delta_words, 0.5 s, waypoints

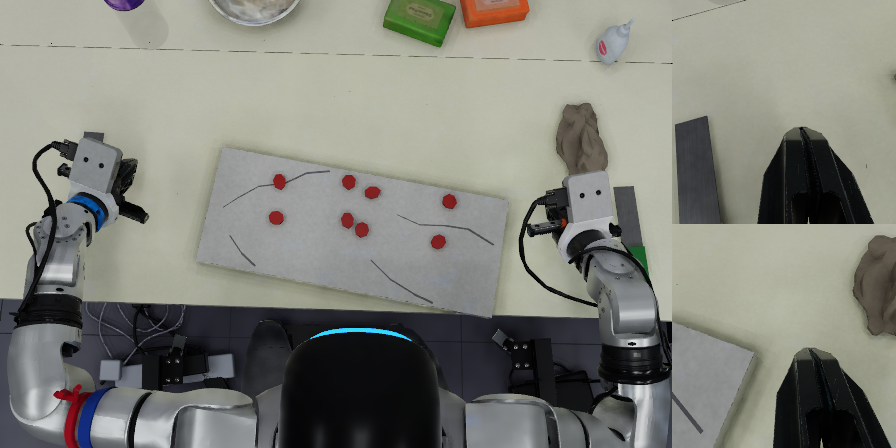R 291 855 207, -15 67 72, 98 2 19, 0. L -282 859 257, 25 63 74, 93 4 -36, 0. Camera 921, 0 98 20, 100 0 0

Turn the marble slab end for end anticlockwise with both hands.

R left 118 down 5 near 127 tipaway 3 ccw 21 tipleft 1 L right 139 down 5 away 54 tipnear 10 cw 25 tipleft 7
